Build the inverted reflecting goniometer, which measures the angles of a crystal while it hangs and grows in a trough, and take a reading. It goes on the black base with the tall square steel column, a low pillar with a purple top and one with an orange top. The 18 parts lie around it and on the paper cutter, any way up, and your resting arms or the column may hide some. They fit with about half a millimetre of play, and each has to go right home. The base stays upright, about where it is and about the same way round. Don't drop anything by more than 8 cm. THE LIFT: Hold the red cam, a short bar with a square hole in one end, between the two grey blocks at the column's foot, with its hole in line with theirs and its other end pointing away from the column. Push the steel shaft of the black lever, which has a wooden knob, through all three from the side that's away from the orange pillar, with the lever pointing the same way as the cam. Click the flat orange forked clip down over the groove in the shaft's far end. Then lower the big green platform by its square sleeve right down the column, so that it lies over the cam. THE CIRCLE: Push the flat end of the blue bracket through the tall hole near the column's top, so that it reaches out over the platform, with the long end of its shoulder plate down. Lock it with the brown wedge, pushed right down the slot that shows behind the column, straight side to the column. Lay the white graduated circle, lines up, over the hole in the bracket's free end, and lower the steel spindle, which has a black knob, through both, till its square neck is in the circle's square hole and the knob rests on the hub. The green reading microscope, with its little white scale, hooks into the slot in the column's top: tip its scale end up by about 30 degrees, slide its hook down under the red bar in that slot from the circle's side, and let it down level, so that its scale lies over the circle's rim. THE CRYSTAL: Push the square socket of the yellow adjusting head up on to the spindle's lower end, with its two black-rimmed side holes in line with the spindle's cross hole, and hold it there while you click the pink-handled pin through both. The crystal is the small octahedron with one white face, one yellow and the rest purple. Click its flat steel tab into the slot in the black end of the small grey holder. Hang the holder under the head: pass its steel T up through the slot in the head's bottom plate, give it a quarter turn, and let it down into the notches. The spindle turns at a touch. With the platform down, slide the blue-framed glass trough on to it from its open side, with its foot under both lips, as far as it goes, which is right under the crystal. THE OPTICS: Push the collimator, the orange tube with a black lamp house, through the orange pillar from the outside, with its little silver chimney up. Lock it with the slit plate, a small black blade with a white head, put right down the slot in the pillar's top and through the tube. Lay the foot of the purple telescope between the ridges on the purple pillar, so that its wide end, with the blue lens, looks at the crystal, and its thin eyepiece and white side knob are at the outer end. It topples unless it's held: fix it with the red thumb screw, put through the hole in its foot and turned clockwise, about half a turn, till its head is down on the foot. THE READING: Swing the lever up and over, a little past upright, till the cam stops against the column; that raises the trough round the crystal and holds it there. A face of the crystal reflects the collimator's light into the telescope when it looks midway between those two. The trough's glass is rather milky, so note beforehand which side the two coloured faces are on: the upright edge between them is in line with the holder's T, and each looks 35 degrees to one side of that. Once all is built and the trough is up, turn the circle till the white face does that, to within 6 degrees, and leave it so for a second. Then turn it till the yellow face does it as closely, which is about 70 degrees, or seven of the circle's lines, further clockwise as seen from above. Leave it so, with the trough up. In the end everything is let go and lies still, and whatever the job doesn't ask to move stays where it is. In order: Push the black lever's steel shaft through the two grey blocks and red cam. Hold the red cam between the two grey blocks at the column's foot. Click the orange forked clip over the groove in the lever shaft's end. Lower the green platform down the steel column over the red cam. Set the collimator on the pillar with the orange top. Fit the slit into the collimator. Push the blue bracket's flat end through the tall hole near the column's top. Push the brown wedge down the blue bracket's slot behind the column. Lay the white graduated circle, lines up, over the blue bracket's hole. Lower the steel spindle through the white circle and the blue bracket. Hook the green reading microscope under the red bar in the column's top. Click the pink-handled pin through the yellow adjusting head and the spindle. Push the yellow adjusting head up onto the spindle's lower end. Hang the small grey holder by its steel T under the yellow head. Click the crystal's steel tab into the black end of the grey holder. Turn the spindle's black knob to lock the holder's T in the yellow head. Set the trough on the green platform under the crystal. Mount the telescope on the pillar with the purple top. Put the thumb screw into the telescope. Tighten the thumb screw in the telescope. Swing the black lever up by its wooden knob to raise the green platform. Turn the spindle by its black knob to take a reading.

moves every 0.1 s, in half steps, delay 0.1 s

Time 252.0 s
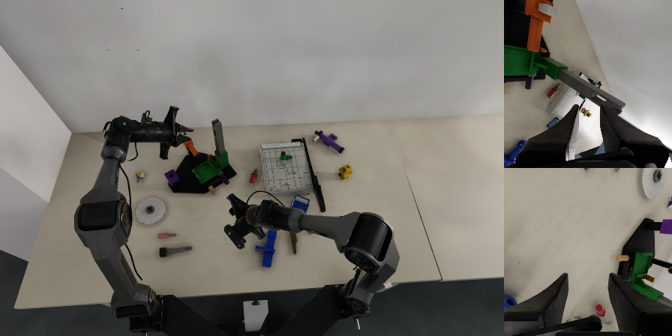C559 R493732343461586534439448560043 L456693399565560547531423556022

R558540470503468457500 L515434460535524535500
R564544468501470456500 L513434459535524535500
R569550467498470457500 L511436460536524533500
R573554465495472457500 L509436461536524533500
R576554464494470456500 L508440463535522535500
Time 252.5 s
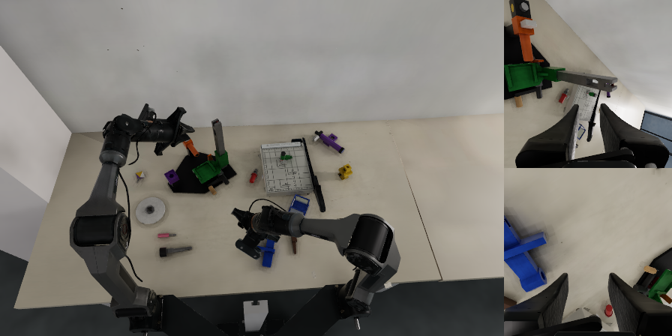C559 R505739337480594528415470542043 L458684392558564550558424530022

R575554466491472457500 L506442464533522534500
R557540476492480467500 L505454473525516524500
R554536477493482470500 L503458476521514522500
R551534477492482471500 L502462478521512522500
R552534476492482471500 L502462478521512522500
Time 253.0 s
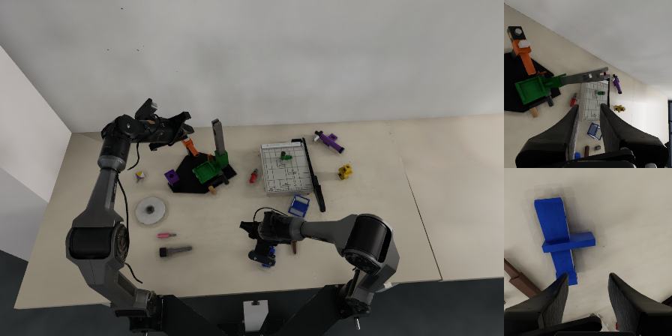C559 R513745332493597523406486530043 L459679389553567552572432513022

R545530480492486474500 L501462479517510518500
R532522486494492482500 L500460477521512520500
R521516492496496488500 L500456477523512523500
R518514494496498491500 L500454477523512523500
R515514495496500491500 L500456477521512522500
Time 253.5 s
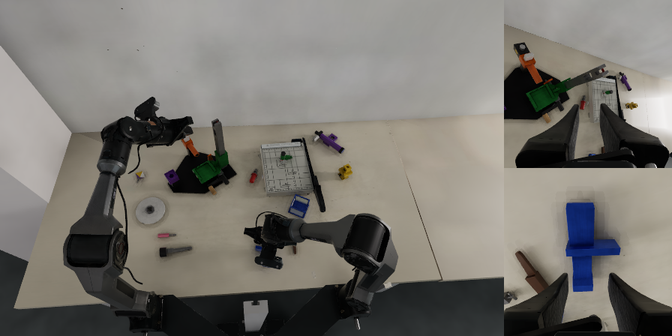C559 R518747330500598520403495524043 L458676386547568556583443499022

R515514495498500492500 L499458478521510520500
R515514495498500492500 L499458478521510520500
R515512495498500492500 L498458480521510520500
R515512495498500492500 L499464483517508515500
R513512494498500492500 L499470486512504507500
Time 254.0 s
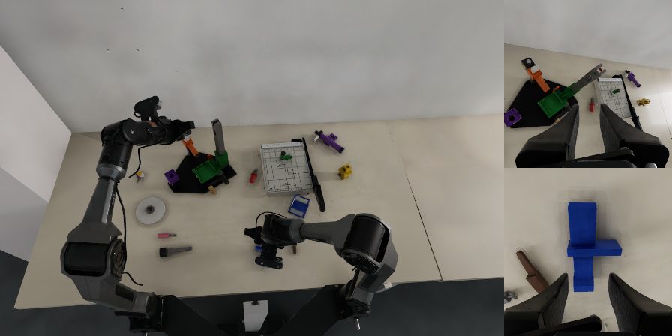C559 R518747330500598520403496523043 L458673384543569559588455489022

R513512494498502492500 L501472487508502502500
R515512495497502493500 L503474488506502501500
R515512495495502492500 L503474488506502501500
R514512497495502492500 L503474488506502501500
R512512496497502493500 L503474488506502501500
R512512496497502493500 L503472488506502501500
R512512496497502493500 L502476489506502501500
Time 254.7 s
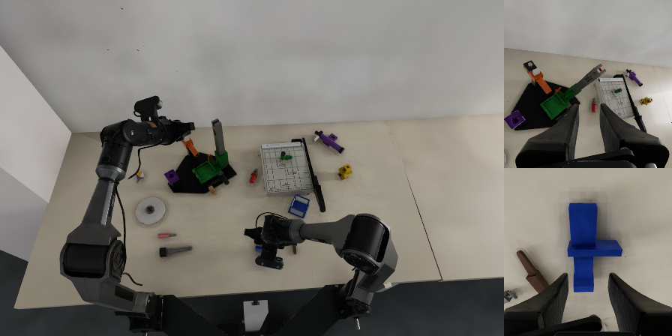C559 R518747330500598521403496522043 L458672384542568559589456487022

R512512496497502493500 L501482491
R512512496497502493500 L502488492
R512512496497502493500 L501490494
R514512497497502493500 L501490494
R514512497497502493500 L501490494
R512510496497502493500 L501490494
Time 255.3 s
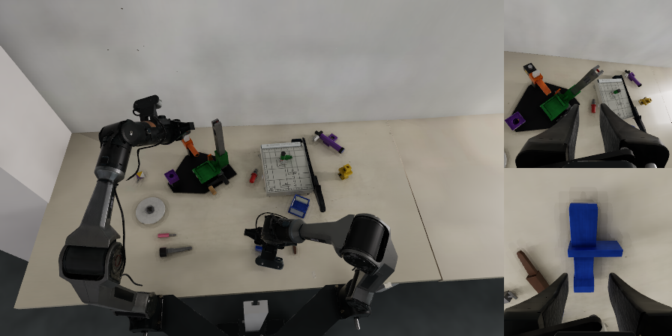C559 R518748330501598520403496522043 L458671383542568560589456487022

R511510497497502493500 L501490494
R511510497497502493500 L500492496
R509508496497502493500 L500496496
R508508498
R508506498
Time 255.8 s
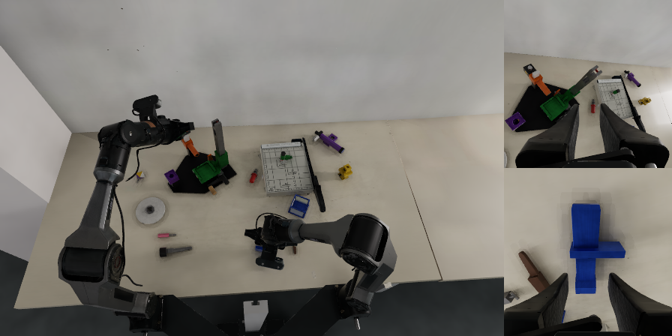C559 R519748330502598520403497522043 L458670383542567561589457486022

R505506499
R505506499
R505506499
R505506499
R505506499
R505506499
R504504498
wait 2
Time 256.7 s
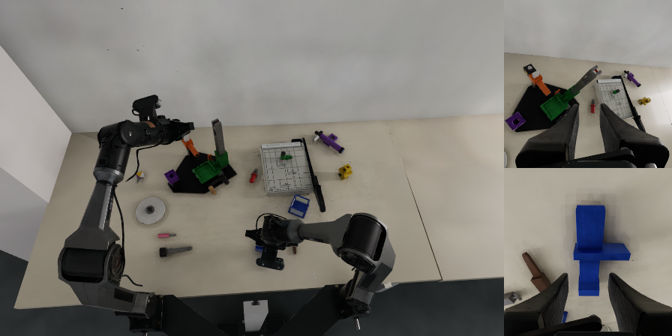C559 R520749329504598519403500523043 L458670383542567561589457486022

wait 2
R498516503
R498528508501500503500
R495534509
R497526510
R500522507
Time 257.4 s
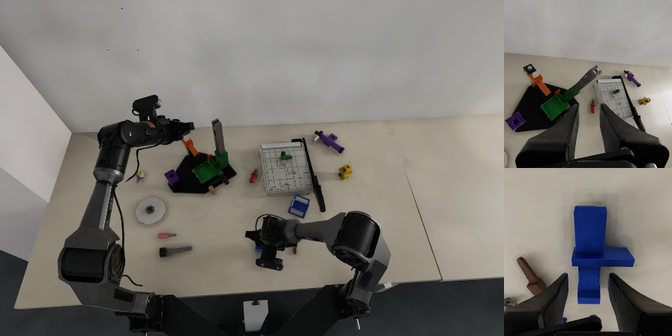C559 R519752330504598518403500523043 L458670383542567561589457486022

R503520507
R504522505
R504522505
R504522505
R504520505
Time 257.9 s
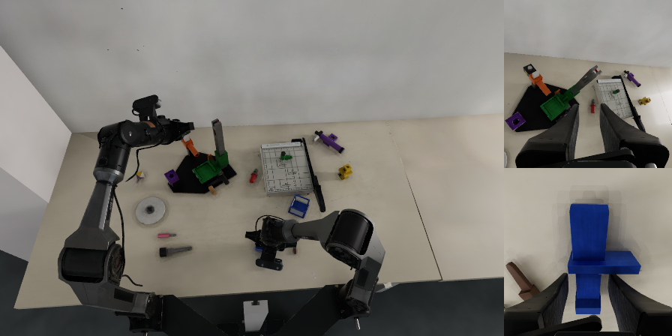C559 R520757331504598519403500523043 L458670383542567561589457486022

R502516504
R502510504
R503506502
R503504502
R503504502
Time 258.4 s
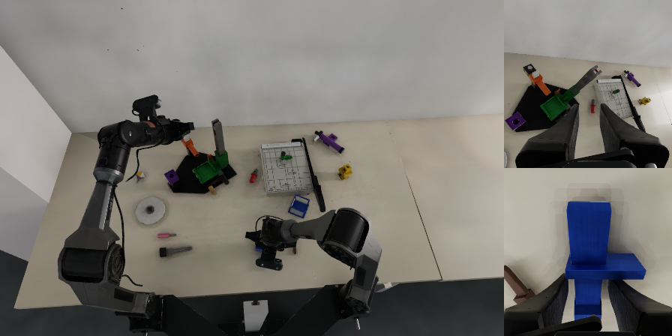C559 R520758331504598519403500523043 L458670383542567561589457486022

R504504500
R503504499
R503504499
R502504501
R502504501
R502504501
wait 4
R503500499
R503500499503500499500
